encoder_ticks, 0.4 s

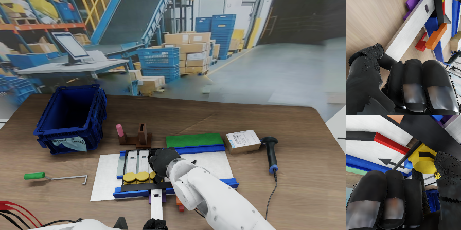R joints -78 -73 44 -93 -74 11 25, 408 43 53, -12 49 -86, -99 -10 8, 27, tips -15 -121 191, -11 -166 191, -19 -128 102, 4 -122 105, 16 -120 95. L joints 68 -35 -8 -117 123 -17 -2, 228 33 32, 41 1 -91, 5 -100 1, 34, tips -21 111 195, -23 162 198, -21 118 118, -1 113 120, 10 115 110. Camera 85 -14 684, 70 -1 -71, -2 -100 -1
1155,1213,2549,986,1212,2169,2335,27,-15,-121,191,-11,-166,191,-19,-128,102,4,-122,105,16,-120,95,2823,1650,1962,712,3445,1860,2030,34,-21,111,195,-23,162,198,-21,118,118,-1,113,120,10,115,110

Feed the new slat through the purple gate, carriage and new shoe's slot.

1155,1213,2549,986,1212,2168,2335,14,-15,-121,191,-12,-166,191,-19,-128,102,4,-122,105,16,-120,95,2811,1645,1953,727,3436,1853,2045,21,-22,111,195,-23,162,198,-21,118,118,-1,113,120,10,115,110
